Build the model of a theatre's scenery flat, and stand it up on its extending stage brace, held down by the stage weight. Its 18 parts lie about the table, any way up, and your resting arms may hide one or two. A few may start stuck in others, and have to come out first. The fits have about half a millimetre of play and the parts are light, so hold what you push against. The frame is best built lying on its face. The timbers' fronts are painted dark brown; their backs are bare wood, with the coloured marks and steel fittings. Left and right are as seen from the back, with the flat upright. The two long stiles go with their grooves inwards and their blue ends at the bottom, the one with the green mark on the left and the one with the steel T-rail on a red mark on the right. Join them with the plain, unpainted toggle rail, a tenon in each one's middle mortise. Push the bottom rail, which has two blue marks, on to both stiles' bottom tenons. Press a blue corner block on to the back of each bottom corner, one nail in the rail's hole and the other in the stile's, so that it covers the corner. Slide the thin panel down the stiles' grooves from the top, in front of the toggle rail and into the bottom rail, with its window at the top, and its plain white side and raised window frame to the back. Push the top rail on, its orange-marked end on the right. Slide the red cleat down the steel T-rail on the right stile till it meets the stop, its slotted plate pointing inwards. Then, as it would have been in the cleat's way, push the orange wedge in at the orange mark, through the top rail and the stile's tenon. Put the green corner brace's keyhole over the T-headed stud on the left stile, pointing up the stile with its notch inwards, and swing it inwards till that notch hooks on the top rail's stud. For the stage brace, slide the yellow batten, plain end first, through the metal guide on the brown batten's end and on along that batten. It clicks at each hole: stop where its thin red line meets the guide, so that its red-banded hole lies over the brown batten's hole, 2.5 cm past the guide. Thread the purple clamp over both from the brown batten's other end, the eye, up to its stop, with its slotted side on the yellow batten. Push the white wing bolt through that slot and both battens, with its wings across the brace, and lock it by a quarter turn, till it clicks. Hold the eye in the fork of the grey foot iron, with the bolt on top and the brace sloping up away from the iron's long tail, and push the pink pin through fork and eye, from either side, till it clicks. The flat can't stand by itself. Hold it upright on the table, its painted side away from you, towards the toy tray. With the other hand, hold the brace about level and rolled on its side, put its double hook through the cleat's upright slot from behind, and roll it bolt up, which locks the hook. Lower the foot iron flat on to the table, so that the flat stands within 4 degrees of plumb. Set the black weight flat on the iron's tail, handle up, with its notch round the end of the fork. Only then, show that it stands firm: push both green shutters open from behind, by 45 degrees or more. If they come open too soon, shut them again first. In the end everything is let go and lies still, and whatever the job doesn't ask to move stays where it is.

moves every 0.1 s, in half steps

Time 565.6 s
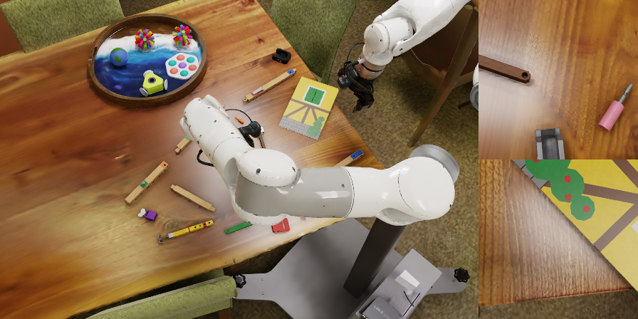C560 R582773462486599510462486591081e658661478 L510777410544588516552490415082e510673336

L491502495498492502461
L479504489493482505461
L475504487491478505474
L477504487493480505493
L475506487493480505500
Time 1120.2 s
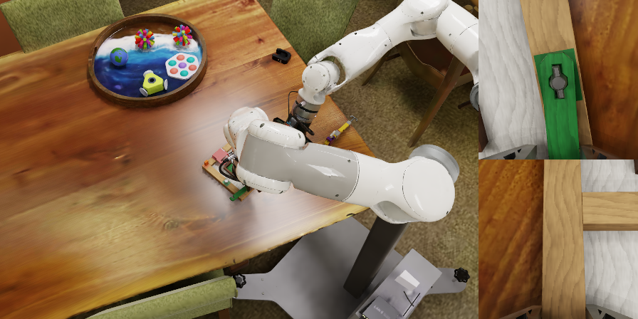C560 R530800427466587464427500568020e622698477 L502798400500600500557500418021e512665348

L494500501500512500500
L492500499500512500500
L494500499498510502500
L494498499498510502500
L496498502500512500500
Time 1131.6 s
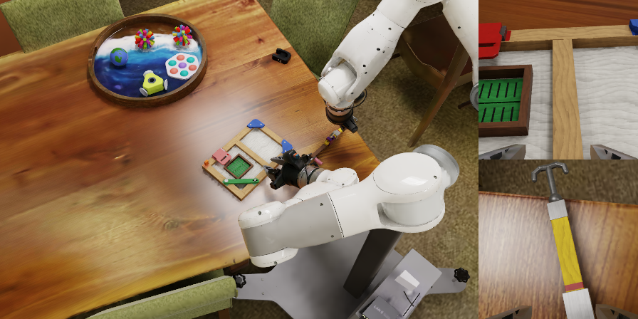C560 R578787451521594526555511417031e604652454 L520792418438552559571504570032e513712330

R495500493499490492500e472484448 L500502502504496500500
R493498505503492494500 L500500504
R496498502501492494500 L502502502502498498500
R498498498501492494500e481490457 L502500502
R497500494501492494500e476486445 L504502502502498498500e510516487
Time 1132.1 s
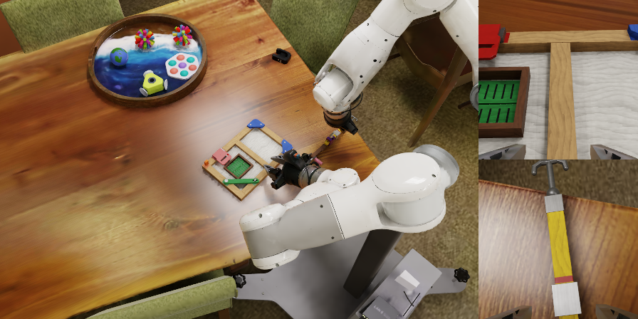C560 R577787449525593527562506422031e599650444 L520792418438551559570502571032e514714329

R496498502501492494500 L504502502e510520485
R494498501501492494500
R496498498501492492500e484500468 L498500502502498500500
R497500494499490492500e482500464
R494498501501490494500 L500502502
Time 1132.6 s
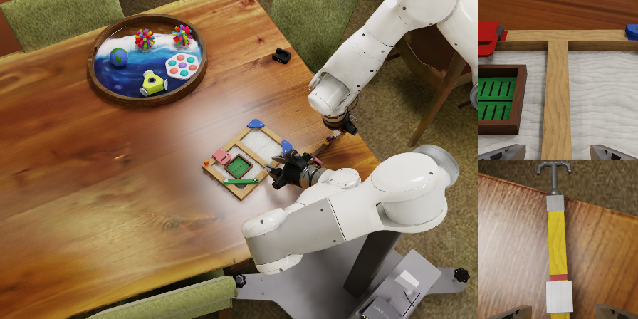C560 R577787448529591529569501428031e595650435 L521792419437551559569501572032e515716327

R496498502500494496500 L500500502502498500500e510516487
Le510514485
hold
hold
hold
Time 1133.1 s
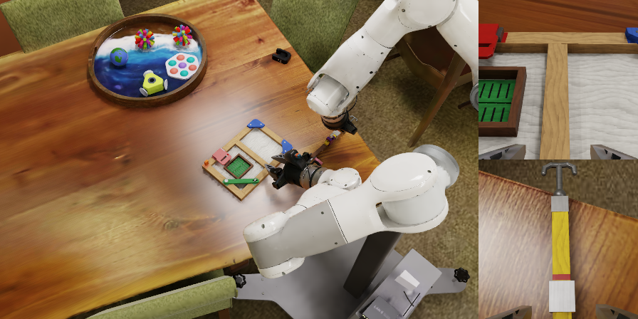C560 R577787448530591530571500429031e594650434 L521792419437550559569501573032e516718326

hold
hold
hold
hold
hold
R505508505 L493506505
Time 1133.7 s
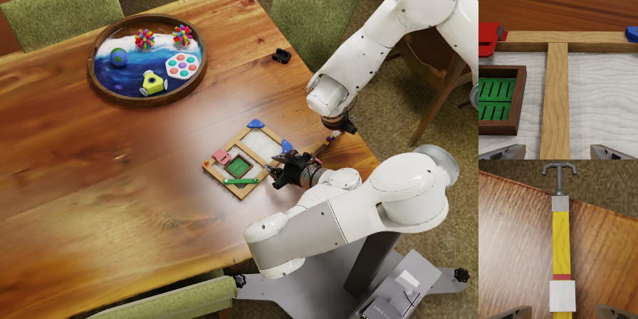C560 R577787448530591530571500429031e594650435 L521792419437550559569501573032e516718326

R509516509 L486512512
R512522514 L482514516
R514522514 L482512518
R511512507 L488506513
R509512507 L491504511e505508491
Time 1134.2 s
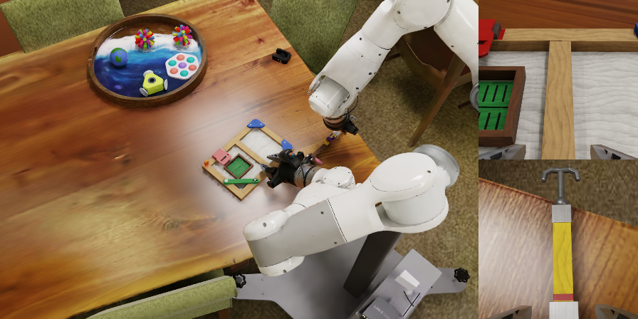C560 R579791451530591530571500429031e593653436 L517795422437550559569501573032e516718327

R511514509 L491504511e507508489
R511512509 L489504507
R509512507 L493504505
R507514507 L496504503
R507508505 L500502504
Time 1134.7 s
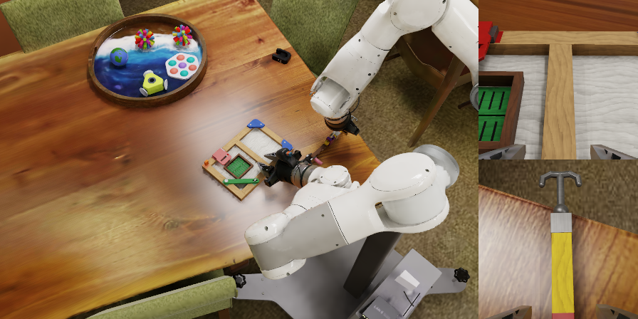C560 R581794453530591530571500429031e593655438 L515796423437550559569501573032e517720326

R503504504 L500502504
R503506504500498500500 L497502506
R503506504 L495504505
R503506504 L495502505e505506491
R504506502 L495502505e505508491
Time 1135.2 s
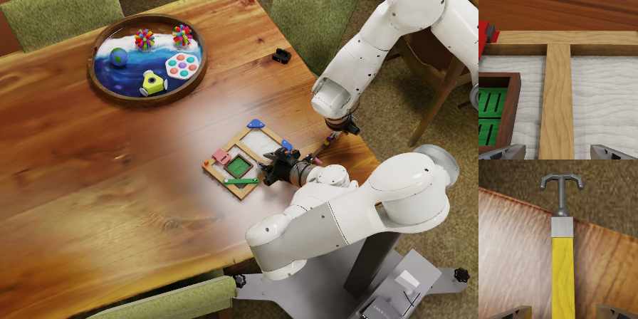C560 R582795453530591530571500430031e592655438 L515797424437550559569501573032e517720326

R504506502 L496502503
R503506504 L495502505
R505506505 L497504506
R503506504 L497504506
R504506502 L497504506
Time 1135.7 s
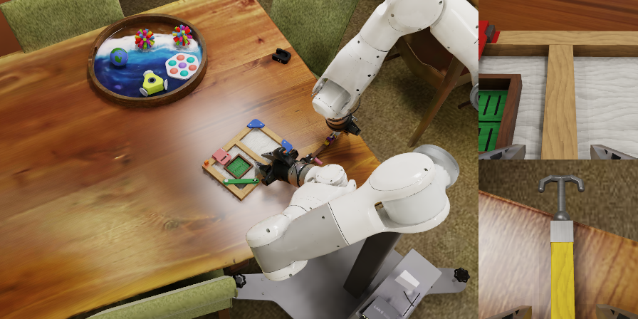C560 R582797454530591530571500430031e592656439 L513798425437550559569501573032e518721326

R504508502 L495504505
R503508504 L495502507
R503506504 L495502507
R502506504 L497500508e505506495
R500504502 L497500506e505506493
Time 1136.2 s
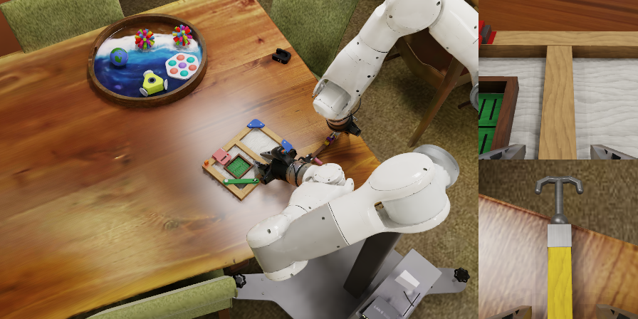C560 R583798454530591530571500430031e592657439 L513799426437550559569501573032e518722326

R500504502
R500504504 L496500503
R500504504 L498502504
R500504504 L498502504
R500504504 L500502504
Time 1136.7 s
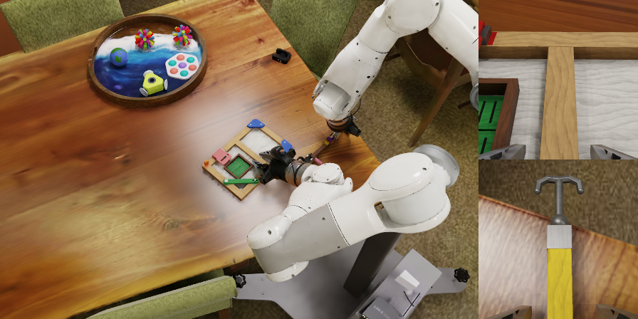C560 R584799455530591530571500430031e591658439 L512799427437550559569501573032e519722326

R500504504 L498502504
R500504504 L498502504
R500504504 L497502506
R500504502 L499502506
R500504504 L500500504
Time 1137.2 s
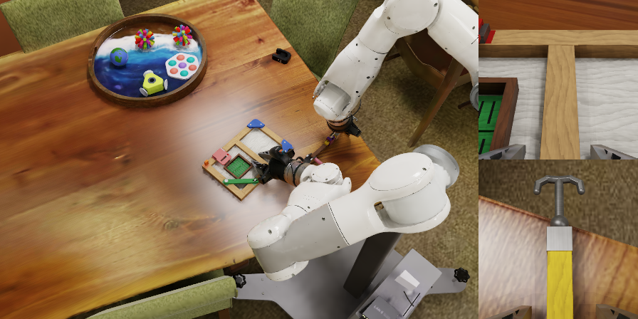C560 R584800455530591530571500430031e591659440 L511800427437550559569501573032e519722326

R500506504e501508512
R500504504e503508512
hold
hold
hold
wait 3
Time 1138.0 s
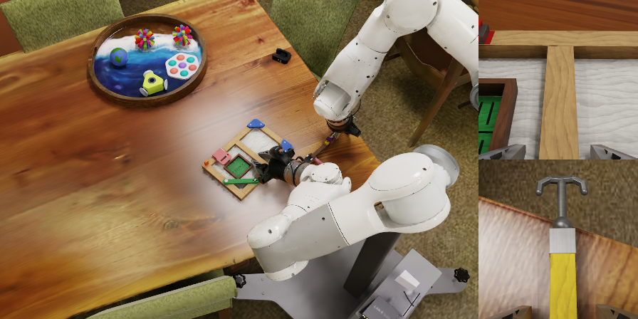C560 R584801456530591530571500430031e592660441 L511800427437550559569501573032e519722326

R500500500500500500468 L500500502502500498468
R500500500500500500468 L500500502502500498468
R500500500500500500483 L498500498500500500482
R500500500500500500488 L498500498500500500483
R500500500500500500488 L500500498500500500483
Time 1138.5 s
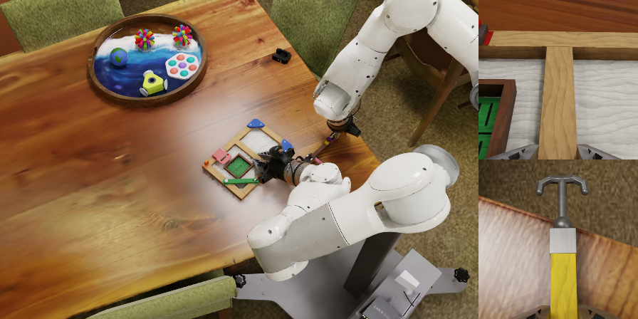C560 R584801456530591530571500430012e592660441 L511800428437550560569500573018e518722326

R500500500500500500488 L500500500500500500483
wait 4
L500488502
L498476504500502502490
L495466507500504502490
L495464511
L496462514502504502490
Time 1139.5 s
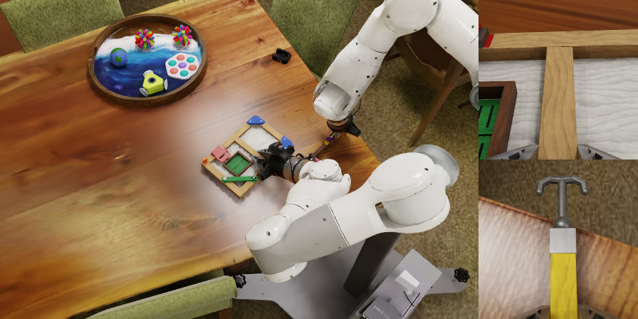C560 R584801456530591530571500430012e592660441 L511795428438551560570501571018e517719325

L499474510
L492480513501508506490
L491478521499514510490
L487474525499516512490
L487476525497516510490
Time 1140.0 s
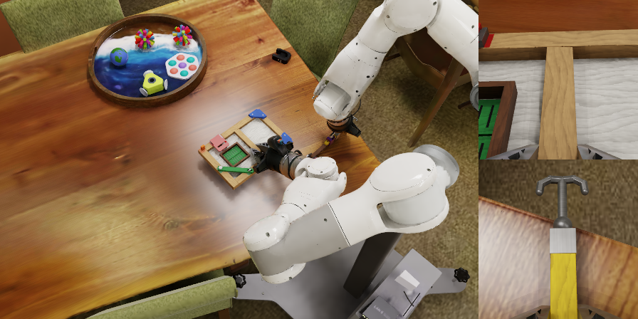C560 R584801456530591530571500430012e592660441 L509790432441548565577507564018e516716323

L490482515499510506490
L488482517499510508490
L489482523497516512490
L485476526498516514490
L485480520499514512490
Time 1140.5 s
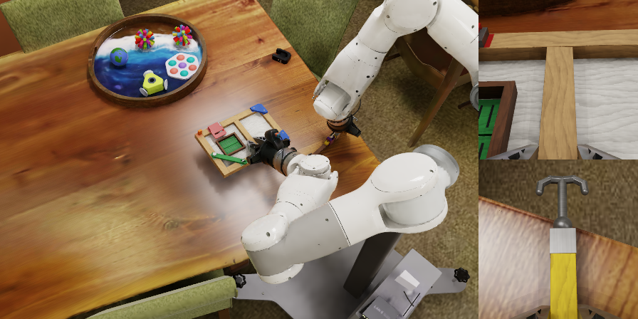C560 R584801456530591530571500430012e592660441 L506787436446546570583516554018e515712322

L485482522499516512490
L483480524499516512490
L483478522498516514490
L485478520498514514490
R498488500502502500490 L485482520499512512490
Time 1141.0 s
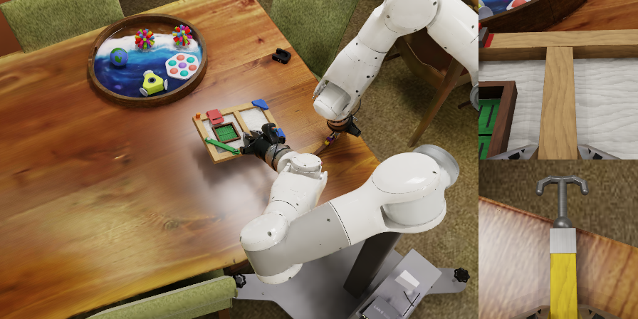C560 R584800456530591530571500430012e592659441 L503783441451542576587526541018e514709321

R498476500502504502490 L487482521499512512490
R496472500500504504490 L487482521499514512490
R498472500500504504490 L485482520501514512490
R498474498500504504490 L486482516501510510490
R496480498499510508490 L486482518499510512490
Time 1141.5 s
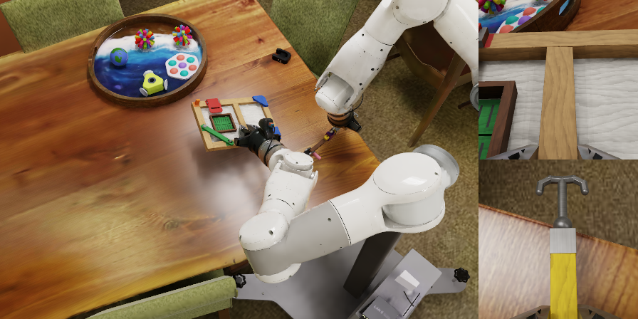C560 R583794456527592530568503427012e595654441 L501780445456540581589535531018e513707321

R492486499501514512490 L487478523500514514490
R490488501500516514490e513478495 L485476524500516516490
R490488499501514512490e511480493 L485480520500514514490
R493490505503514510490 L483480522500512514490
R492492501501516512490 L483480522500514514490
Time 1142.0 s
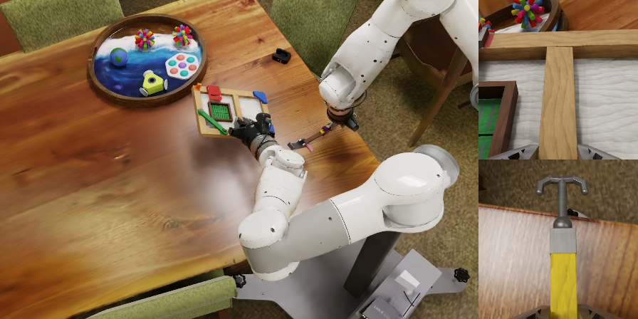C560 R580791456521594527557511419012e598649442 L498776450462536586587546519018e513705322

R490492501500516514490 L485478524500516516490
R490492501501514512490 L485478522500514514490
R490492499500518514490 L485478522502514516490
R484490500502522520490 L487478527504518521490
R488490503502518516490 L489484521502514516490
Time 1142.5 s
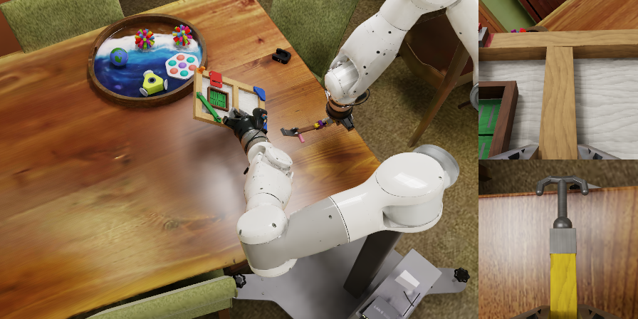C560 R576789456511596526541519411012e602645443 L495772455470531590581558507018e512703323

R490490503500520516490 L488488517502516520490
R482488502501526522490 L492488519503522527490
R481486504501528524490 L488492519505524529490
R484486502499528524490 L488494517504524531490
R481486504497530526490 L488496515504522531490
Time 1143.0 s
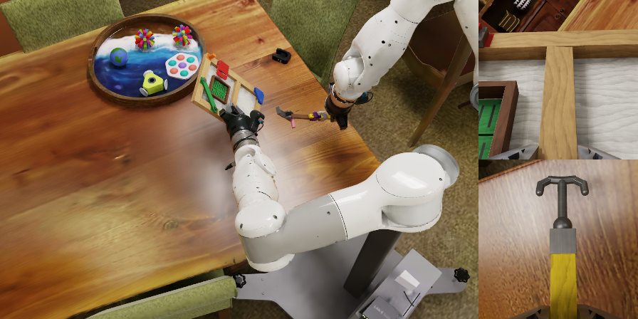C560 R571786457496597525514525404012e607642446 L493771459482523596565576494018e511703326

R481486504495530524490 L490496517506522531490
R483486504493530523490 L490496515507516525490
R481486504491530523490 L491496509506512519490
R483486504491530523490 L495498507504510515490
R481486504491530523490 L495498507504508515490
